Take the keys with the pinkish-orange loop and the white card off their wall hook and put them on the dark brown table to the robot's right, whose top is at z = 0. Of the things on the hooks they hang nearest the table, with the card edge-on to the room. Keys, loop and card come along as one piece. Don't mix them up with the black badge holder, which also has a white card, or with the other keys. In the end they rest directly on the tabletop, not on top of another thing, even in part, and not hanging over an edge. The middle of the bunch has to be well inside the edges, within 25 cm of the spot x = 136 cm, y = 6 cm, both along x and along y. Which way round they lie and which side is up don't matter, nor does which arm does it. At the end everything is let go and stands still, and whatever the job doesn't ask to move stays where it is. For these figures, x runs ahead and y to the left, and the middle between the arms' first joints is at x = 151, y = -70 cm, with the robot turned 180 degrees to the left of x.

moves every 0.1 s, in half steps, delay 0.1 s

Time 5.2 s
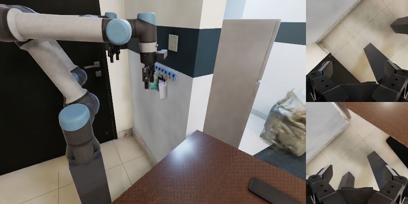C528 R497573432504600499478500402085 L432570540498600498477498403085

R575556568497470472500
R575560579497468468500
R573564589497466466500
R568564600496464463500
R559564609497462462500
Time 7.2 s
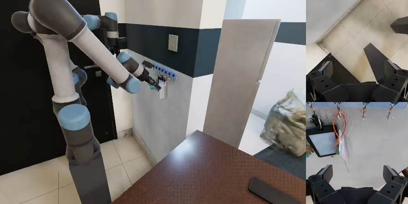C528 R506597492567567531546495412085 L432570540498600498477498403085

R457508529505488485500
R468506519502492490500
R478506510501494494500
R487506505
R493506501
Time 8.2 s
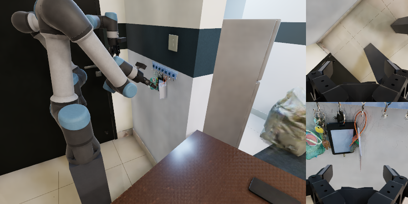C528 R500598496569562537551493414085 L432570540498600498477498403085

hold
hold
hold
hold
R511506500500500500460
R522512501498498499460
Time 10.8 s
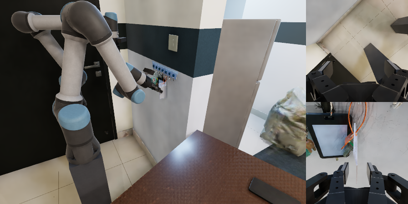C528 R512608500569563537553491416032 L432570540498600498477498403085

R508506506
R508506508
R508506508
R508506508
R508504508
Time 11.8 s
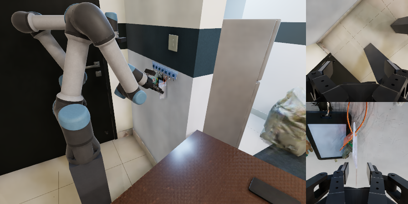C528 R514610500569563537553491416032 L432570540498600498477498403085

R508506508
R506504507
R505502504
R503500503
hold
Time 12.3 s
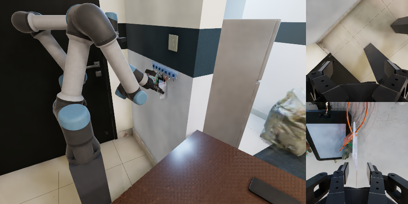C528 R515611501569563537553491416032 L432570540498600498477498403085

hold
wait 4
R500500500500500500468
R500500500500500500468
R500500500500500500468
hold
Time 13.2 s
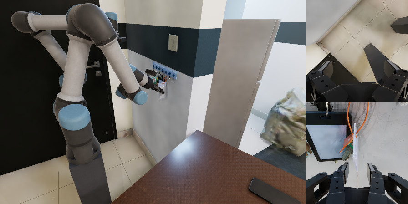C528 R515611501569563537554491416026 L432570540498600498477498403085

R500500500500500500481
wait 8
R495490496
R492480494
R485472489
R480466487
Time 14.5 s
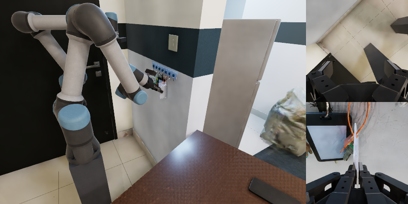C528 R515610501569563537554491416003 L432570540498600498477498403085

R481470488
R476474485
R470478483
R467482481
R463482479
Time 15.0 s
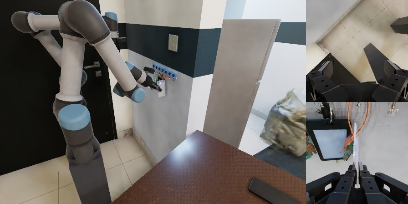C528 R512606499569563537554491416003 L432570540498600498477498403085

R461482479
R467484481
R467482481515500506497
R466478483527500514497
R465476480541500522497
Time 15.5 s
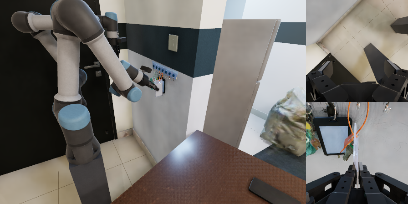C528 R507604496568563538554493416003 L432570540498600498477498403085

R463474479548500525497
R470478483540500519497
R474480484538500519497
R479480484532500516497
R480482485532500516497
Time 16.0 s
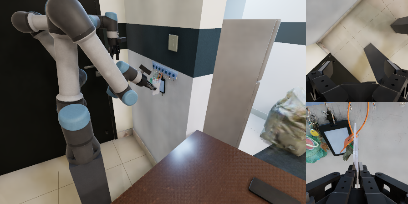C528 R503601493561560552553517417003 L432570540498600498477498403085

R482484486527500514497
R482484486525500513497
R484486486524500510497
R486486487522500510497
R486488487522500510497
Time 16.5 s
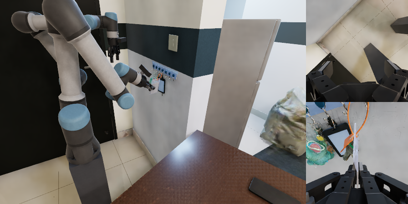C528 R501599491557557559551531420003 L432570540498600498477498403085

R488488488520500509497
R490490489518498508497
R491490492515498506497
R491492492513498506497
R492492492511500505497
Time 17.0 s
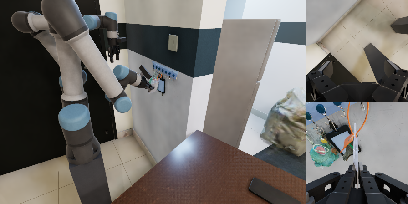C528 R500597490555554564550541424003 L432570540498600498477498403085

R492492492511500505497
R492492492509500504497
R492492492509500504497
R493494495508500506497
R493494495508500506497
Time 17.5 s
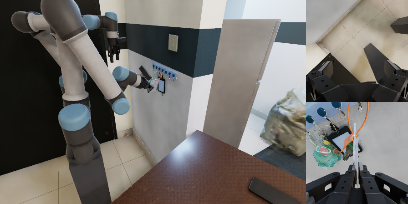C528 R499597488553552567549546426003 L432570540498600498477498403085

R493494495509500504497
R493494495509500504497
R494494493509500504497
R494494493509500504497
R494494493509500504497
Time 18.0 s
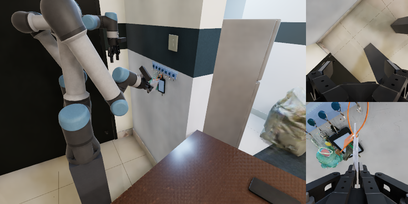C528 R498596488552550569548550428003 L432570540498600498477498403085

R492494494509500504497
R493494495507500503497
R495496498
R496496498
R496498500
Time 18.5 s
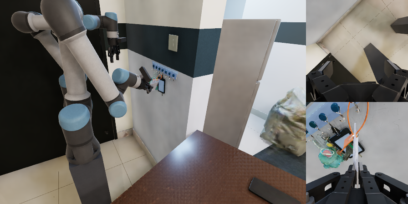C528 R498595487551549571546554430003 L432570540498600498477498403085

R496498500
hold
hold
hold
hold
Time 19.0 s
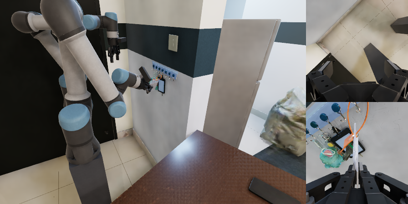C528 R497595487551548571546554430003 L432570540498600498477498403085

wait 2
R509504495499500502497
R526514481499506506497
R553528460498512514497
R583546429499522523497
R614566395500530535497
R638584360503540543497
R655598321508548552497
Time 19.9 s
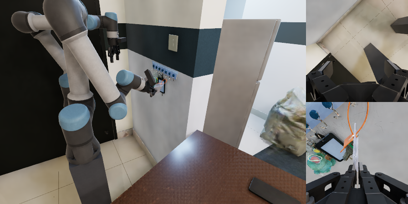C528 R508601477552554566533558426003 L432570540498600498477498403085

R621578352508540543497
R621584324512544547497
R618588296520550550497
R592572331517542540497
R590580295524550545497
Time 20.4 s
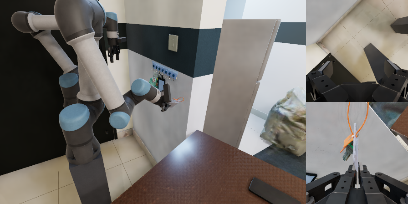C528 R526613454552563558503566425003 L432570540498600498477498403085

R580582267531558549497
R560566308527548538497
R552570276534556541497
R539570255542560543497
R526556302536550533497
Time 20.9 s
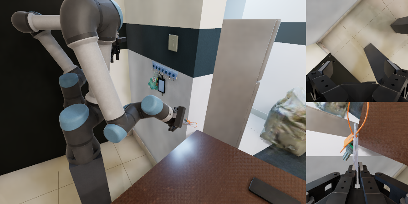C528 R537624423553567553469573439003 L432570540498600498477498403085

R514558279543556532497
R497556267548562530497
R484554248555568529497
R481542299545554522497
R469538301547556518497
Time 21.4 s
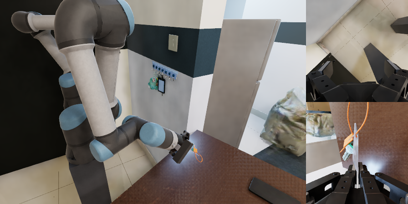C528 R539633385558564551439575474003 L432570540498600498477498403085

R461534310546554516497
R453530313545554513497
R449526327544552510497
R452522355536544507497
R462516392529534504497
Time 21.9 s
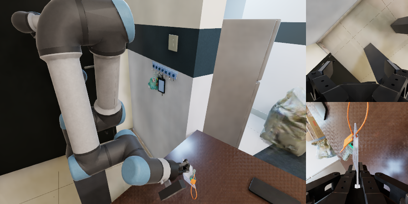C528 R534637361566558548432573506003 L432570540498600498477498403085

R474510430519522502497
R485506459511512500497
R492504479506506501497
R496504489
R498502495
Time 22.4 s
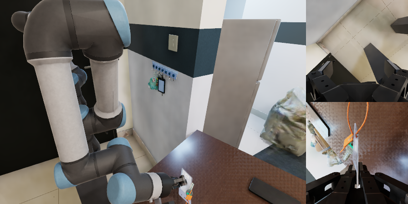C528 R530638350571554545432571520003 L432570540498600498477498403085

hold
hold
hold
hold
hold
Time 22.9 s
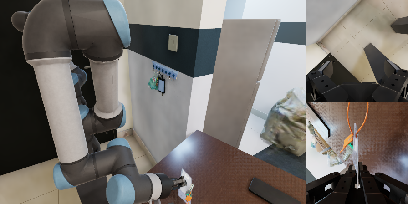C528 R529639349571554545432570521003 L432570540498600498477498403085

hold
R500510500
R500520500
R500528500
R500532500
R500530500
R500530500
R500526500
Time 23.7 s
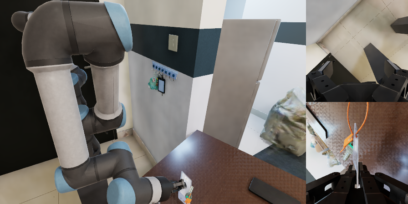C528 R529643349571554546432570521003 L432570540498600498477498403085

R500524500
R500522500
R500520500
R500520500
R500516500
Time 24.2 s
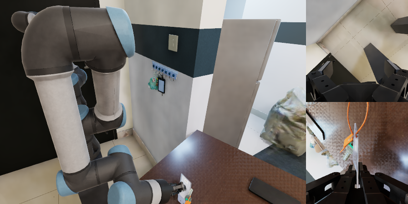C528 R529646350571554546432570521003 L432570540498600498477498403085

R500514500
R500512500
R500512500
R500512500
R500510500
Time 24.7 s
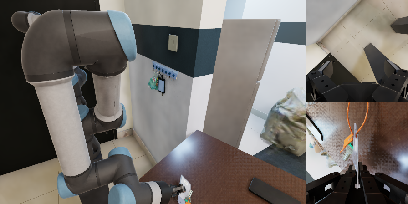C528 R529648350571554546432570521003 L432570540498600498477498403085

R500510500
R500508500
R500508500
R500508500
R500506500
